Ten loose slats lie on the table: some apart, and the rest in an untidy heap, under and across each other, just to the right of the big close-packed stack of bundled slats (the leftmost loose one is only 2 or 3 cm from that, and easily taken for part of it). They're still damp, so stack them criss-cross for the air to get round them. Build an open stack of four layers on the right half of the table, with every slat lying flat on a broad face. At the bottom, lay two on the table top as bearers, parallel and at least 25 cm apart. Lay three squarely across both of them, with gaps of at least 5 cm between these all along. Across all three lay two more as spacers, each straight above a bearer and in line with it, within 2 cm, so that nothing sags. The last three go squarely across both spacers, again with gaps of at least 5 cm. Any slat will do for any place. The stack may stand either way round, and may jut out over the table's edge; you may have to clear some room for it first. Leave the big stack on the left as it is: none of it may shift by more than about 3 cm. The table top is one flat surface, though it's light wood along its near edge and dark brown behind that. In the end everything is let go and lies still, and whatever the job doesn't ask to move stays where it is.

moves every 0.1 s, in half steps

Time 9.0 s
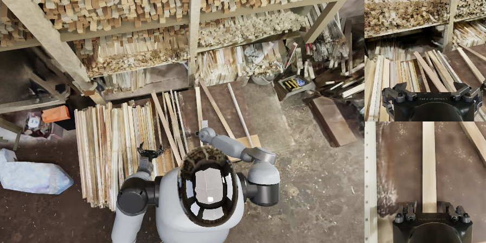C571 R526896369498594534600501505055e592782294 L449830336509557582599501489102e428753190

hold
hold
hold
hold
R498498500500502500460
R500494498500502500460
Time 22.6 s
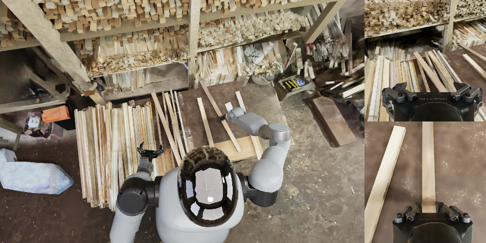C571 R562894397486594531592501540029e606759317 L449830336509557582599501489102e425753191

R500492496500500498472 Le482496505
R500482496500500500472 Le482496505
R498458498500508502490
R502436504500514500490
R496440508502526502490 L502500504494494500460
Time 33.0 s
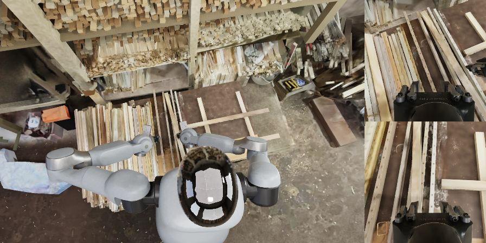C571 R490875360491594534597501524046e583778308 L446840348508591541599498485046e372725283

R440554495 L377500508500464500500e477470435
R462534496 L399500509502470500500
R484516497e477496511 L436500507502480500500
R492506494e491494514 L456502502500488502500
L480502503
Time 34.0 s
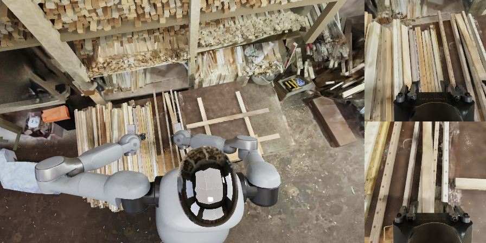C571 R484881359491594533597500525046e573778310 L427841350499590543600499505046e368719273

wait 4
R500512500
R500524500
R504528498
R504528496
R504520494
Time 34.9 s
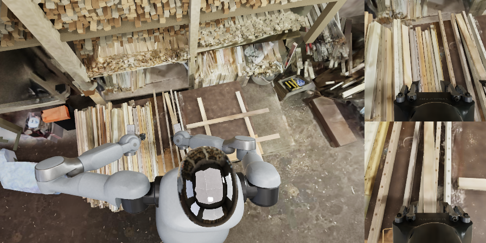C571 R483885360491594533597501525046e571779310 L427841350499590543600499505046e368719273

R504516496
R504510496500500498460
R504506496500502498460
R502504494498502498465
R502504494498500500473
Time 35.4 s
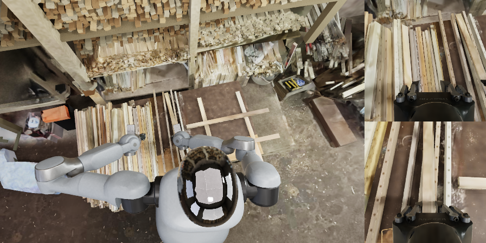C571 R483887360491594533597500525028e570779309 L427841350499590543600499505046e368719273

R504496496498500500473
R506490496500502500473
R520480501500510500490
R536476502500518500490
R564486505500534500490
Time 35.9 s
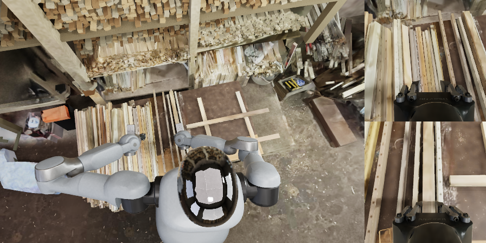C571 R489883360495594534599500515028e575780308 L427841350499590543600499505046e368719273

R582496504500546500490
R606502505498556500490
R620500506498564502490
R628500509500566500490
R628502507500568500490
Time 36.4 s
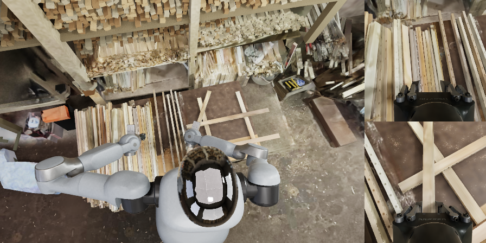C571 R517882363513594532592500461028e585782299 L427841350499590543600499505046e368719273

R626502507498568502490
R628502509498568500490e528508459
R630500511500568500490e522508461
R628502507500568500490
R630504505498564500490
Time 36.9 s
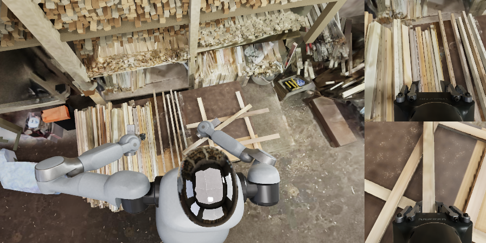C571 R549882365528594519553501415028e591783291 L427841350499590543600499505046e368719273

R620502506498562500490
R600510505498550498490
R578518504498538498490
R548532500500524500490
R526540501500512500490
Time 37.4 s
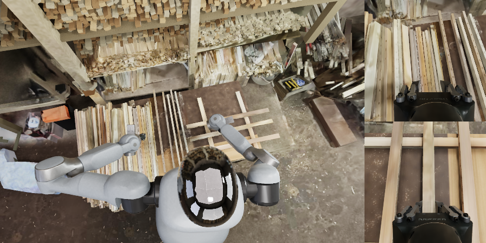C571 R568887367532594508521501402028e592783290 L427841350499590543600499505046e368719273

R508534494
R504524494
R502512498
R500506498
hold
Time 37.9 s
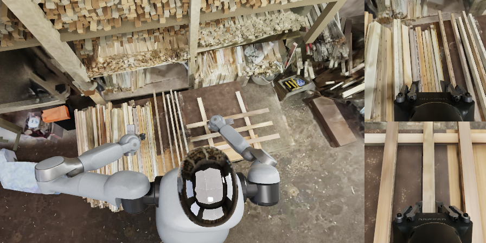C571 R569891366533594507520500402028e590784291 L427841350499590543600499505046e368719273

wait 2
R500502500500502500518
R500504500500502500518
R500492500500500500516
R500480500500500500505
R486464499500490500500
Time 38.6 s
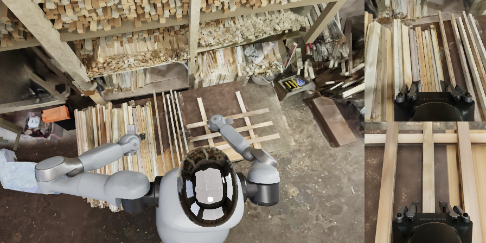C571 R568889366533594507521500402044e591784291 L427841350499590543600499505046e368719273

R474454499500482500500
R444466497502466500500
R424482494502454500500
R397496487500440500486
R381500486500430500486
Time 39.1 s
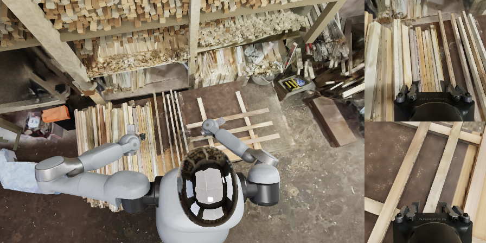C571 R554883366529594518551500414041e593783290 L427841350499590543600499505046e368719273

R371498485500426500490
R372496489500426500500
R372498491500426500500
R372498491502426500500
R376498492502428500500
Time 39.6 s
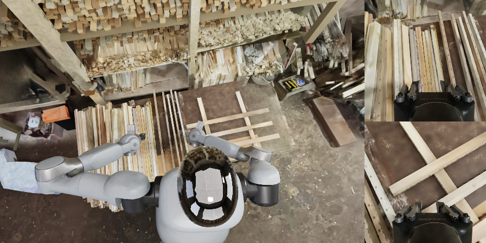C571 R517883362509594532596501472031e587782297 L427841350499590543600499505046e368719273

R382498490500428500500e466496528
R404502495500440498500e467498524
R422508494500454498500
R448510497502470498500
R470508500502482500500
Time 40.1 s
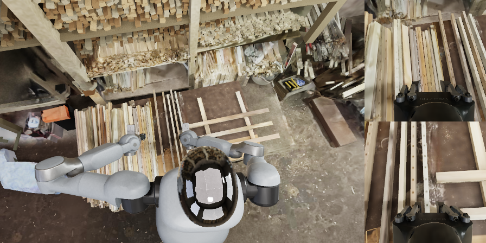C571 R496884360495594533599501514031e580781303 L427841350499590543600499505046e368719273

R490506499500492500500
hold
hold
hold
R502512502
R502524502
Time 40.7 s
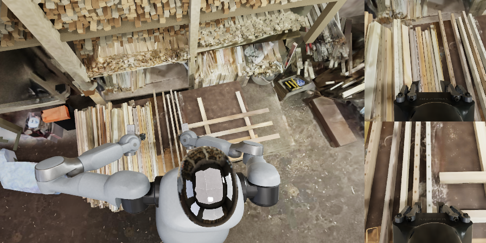C571 R495886360493594533598501518031e579781303 L427841350499590543600499505046e368719273

R502528500
R502526498
R502520496
R502514496
R500508496500500500469
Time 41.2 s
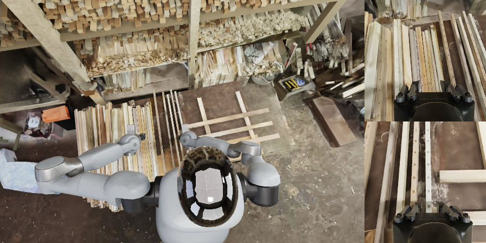C571 R495890361494594533598500517026e577782304 L427841350499590543600499505046e368719273

R498504496500500500469
R500504496500500500480
R500504494500500500489
R500492494500500500489
R500480494500500500489e510492509
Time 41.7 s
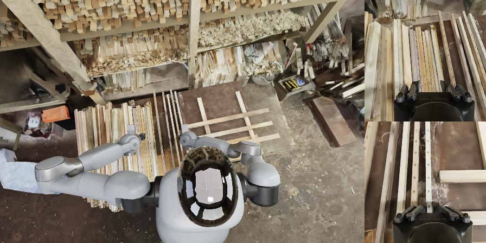C571 R495889360494594533598500517012e579781303 L427841350499590543600499505046e368719273

R502458496498500504490e530488510
R506438504500500506490
R524444501499500516490
R536460494497498524490
R575484486494500530490
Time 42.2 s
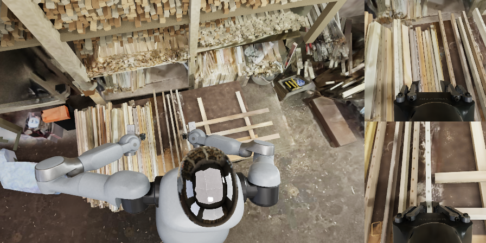C571 R500879359480593531597515519012e594776302 L427841350499590543600499505046e368719273

R591494477492500536490
R620502470492500538490
R628500471492500540490
R630502471492502538490
R627504475492502534490e575450440
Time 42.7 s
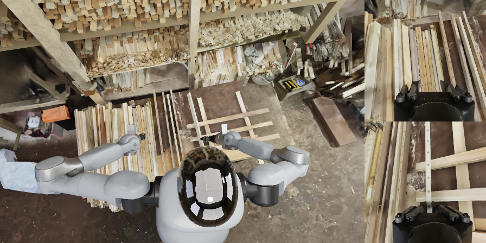C571 R525877351446581523584551518012e623763290 L427841350499590543600499505046e368719273

R605510479493500528490e544470454
R587518484493502522490
R553526491497502514490
R536536496498502508490
R512530495
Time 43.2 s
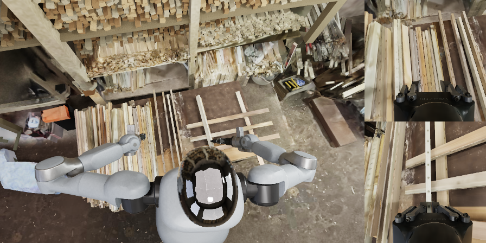C571 R540881349434572521575564515012e628760285 L427841350499590543600499505046e368719273

R504522498
R500510498
R498504498
hold
hold
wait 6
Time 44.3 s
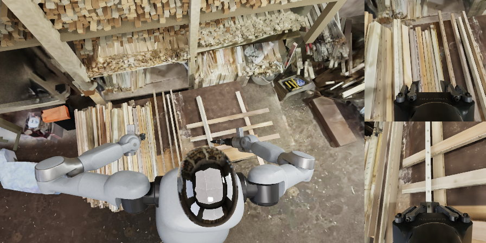C571 R540884349434572520575565515012e626762285 L427841350499590543600499505046e368719273

R500500500500500500515
R500502500500500500515
R500502500500500500525
R502502500500500500517
R502502500500500500510
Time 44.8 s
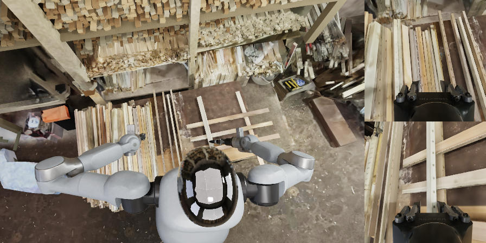C571 R540884349434572521575565515037e626762285 L427841350499590543600499505046e368719273

hold
hold
hold
hold
R500500498500500500510
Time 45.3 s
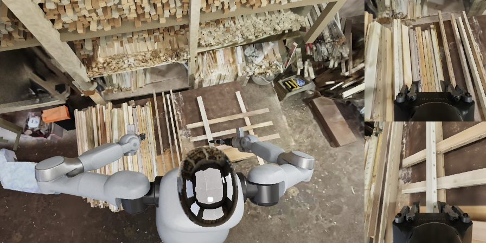C571 R540884349434572521575565515040e626762285 L427841350499590543600499505046e368719273

R500498498500500500510
R506494496500500500507
R512488497
R516480497
R516470497
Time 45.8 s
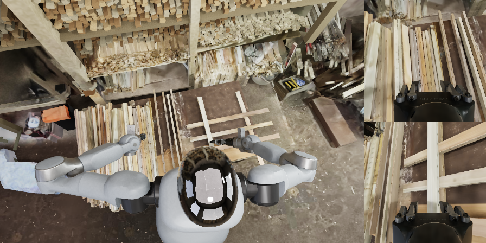C571 R542881348433572520575565515048e628760284 L427841350499590543600499505046e368719273

R500468502500502494500
R484470507503502490500
R443476515505500486500
R427488522505500478500
R386486534507500474483
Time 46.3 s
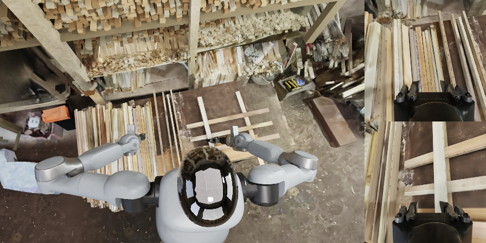C571 R536879350445580523583553515048e628759285 L427841350499590543600499505046e368719273

R368486541508500468483
R354484542508500466488
R356484543510500464500e367580549
R360494539508500466500e347572550
R366504541508502466500
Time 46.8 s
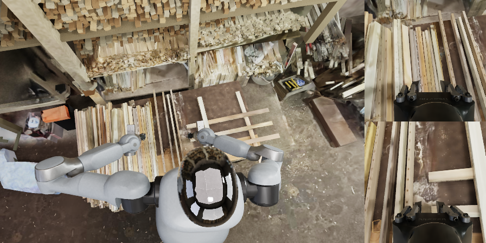C571 R504878359474592529596522516032e600777296 L427841350499590543600499505046e368719273

R394522539508502468500
R410532527505500474500
R451534519503500480500
R471522517501502488500
R495512514500502494500e473492519
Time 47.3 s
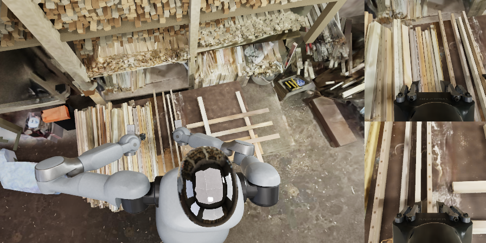C571 R484884365493594533599501516032e569782305 L427841350499590543600499505046e368719273

R502502508e495492516
R506498506
R506500504
R504498504
R504498504
R504498504
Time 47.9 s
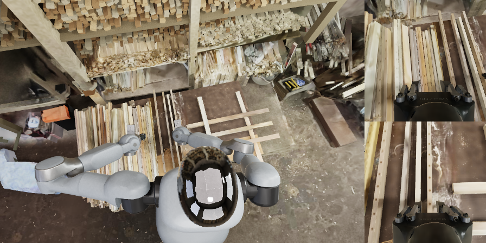C571 R485884366494594533599501516032e568781306 L427841350499590543600499505046e368719273

hold
hold
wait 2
R502512500
R502526500
R502530500
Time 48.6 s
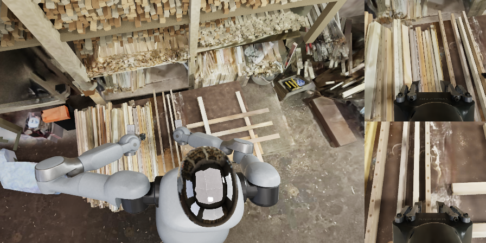C571 R485887367494594533599501516032e568781306 L427841350499590543600499505046e368719273

R498528498
R498520496
R498514494
R496508494500500500469e497494510
R496506494500500500469e497494512
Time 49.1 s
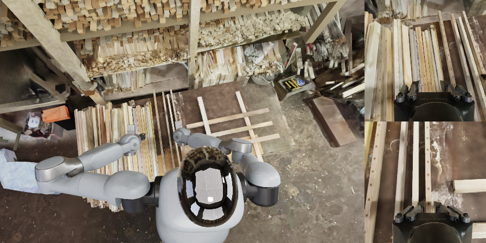C571 R485891366494594533599501515016e566781307 L427841350499590543600499505046e368719273

R498500502502498500480
R498498502500500500489
R498488500500500500489
R498476502500500500489
R502452502500500498490
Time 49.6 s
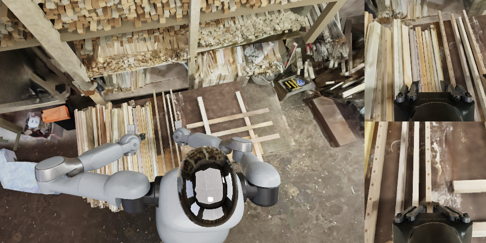C571 R486888366496594533599499516012e568780308 L427841350499590543600499505046e368719273

R508432502
R528438503502498494490
R552452503505498490490
R592476499505498486490
R618492496503498482490
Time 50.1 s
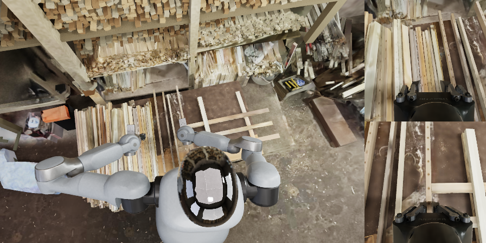C571 R497877366502594535598492516012e578779308 L427841350499590543600499505046e368719273

R646500496503500478490e586480494
R655500494503498478490
R660498496505498478490
R660498498505498478490
R659500494503498478490 L508502498500500500484
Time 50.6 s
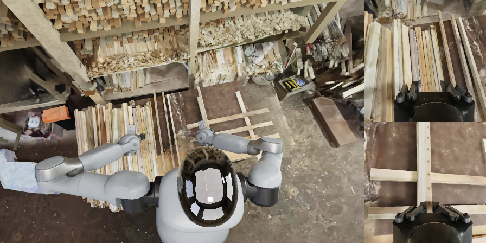C571 R541877366522590539594470516012e602771305 L427841350499590543600499505044e369720274

R659500494503498478490 L516506499500500500484
R661500494503498478490 L538524496500498498488
R661500492503498478490 L554540495502496500500
R663500492505500476490 L573566490502496500500
R661500492505500476490 L585584490502494500500
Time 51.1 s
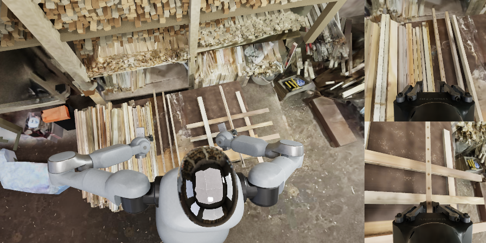C571 R578876365537582542587453516012e618763299 L438848350498589545600498507031e372729281

R653504490503498478490 L589594489500494500500
R651504492501500478490 L591596493502494502500
R623510492501500482490 L585596492502492502500e579612524
R596514495503500484490e513496481 L585598490500494502500e584608510
R558530493501500490490e497512488 L564588495502492502500
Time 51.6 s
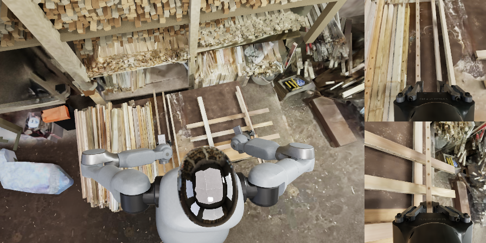C571 R612878365551573545577438515012e626757295 L464873348496589546599498513031e392758291

R534542492500502494490 L552576499502494502500
R512534497 L528554497
R502526494 L516536499
R500512496 L504518500
R498506496 L502508498
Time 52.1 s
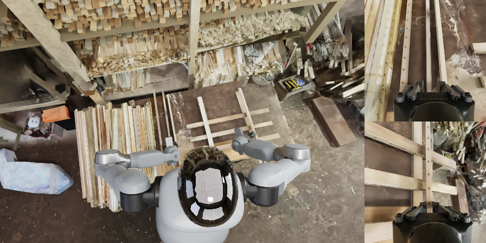C571 R615884365553572545576436514012e624760294 L471883348494588547599499515031e402767293

R498504496
R498504496
R498504496
R498504496
hold
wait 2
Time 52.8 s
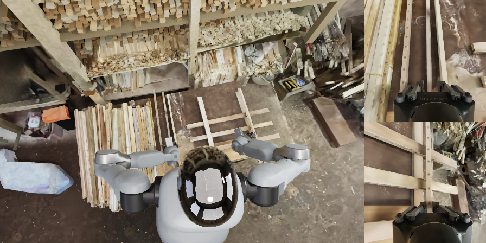C571 R615884364553572545575436514012e624760294 L471883348494588547599499515031e402767293

R500502500500498500515 L500512500
R500502500500498500515 L500524500
R502502498500500500525 L496528500
R502500500500500500517 L494526500
R500500498500500500520 L496518500
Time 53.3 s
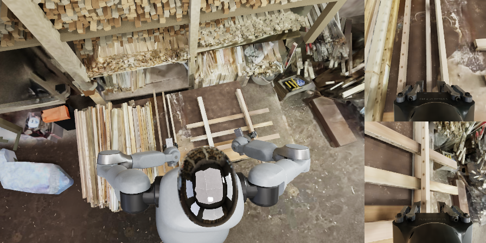C571 R615884364552572546575436514038e624760294 L471888347494588547599499515031e404769292

R500500498500500500513 L498512500
R496494496500500500507 L500504502502498500469
R492490494 L498502502502498500469
R488474491 L498500498500500500480
R489460489 L498500500498500500488
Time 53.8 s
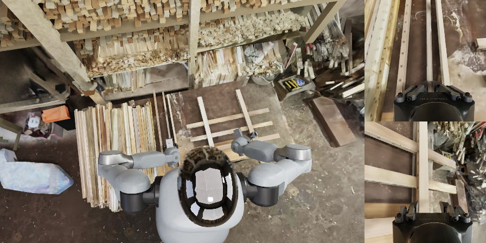C571 R614881362553572545575436515048e626758293 L471889348494588547599498516012e404769292

R482438493498500508500 L498488500498500500488
R478420497497500516500 L498478500500500500488
R468416506498502530500 L504450504500502502490
R454430502494502544500 L510430509500504504490
R444454501491502554500 L533436520502514506490e499492512
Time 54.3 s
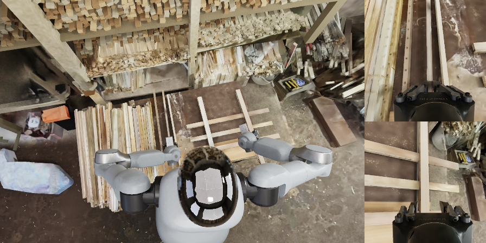C571 R605866359532586540589459517048e638743288 L471880348492588546599502513012e403766294

R440472501491502562500 L551452527499524510490e519504521
R452484500493502554500 L572472540501536516490
R468488502494502544500 L587484555503546522490
R478494503494502530500 L595496559505554524490
R496494508499502516500 L595496567509556524490
